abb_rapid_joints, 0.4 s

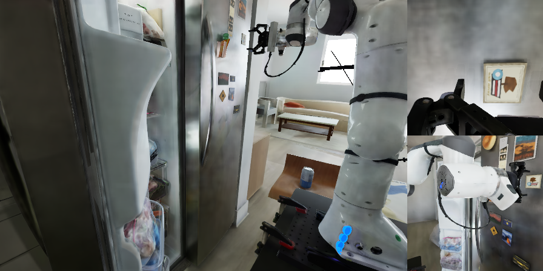R joints -8 9 -47 -91 101 122 -10, 596 -476 1432, 100 4 0, 0 -2 100, 88. Camera 79 651 1241, 55 -78 -30, -81 -59 3
MoveAbsJ [-7.9,9.4,-47.4,-90.7,101.1,121.6,-9.5], vmax, fine, tool0;
g_MoveTo 87.6;

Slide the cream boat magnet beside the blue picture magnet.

MoveAbsJ [-11.1,16.0,-47.2,-83.4,103.5,118.0,-6.4], vmax, fine, tool0;
